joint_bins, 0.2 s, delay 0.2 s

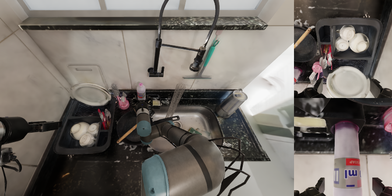R joints 109 -52 109 -218 -103 5, 687 10 195, 95 9 -31, -9 100 0, 87. L joints 73 -126 112 -103 -82 -16, 375 365 428, 48 -1 -87, -1 100 -2, 88. Camera 199 -33 866, 57 0 -82, 0 -100 0

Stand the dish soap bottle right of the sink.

127 131 124 129 129 128 255 128 128 128 128 128 128 255
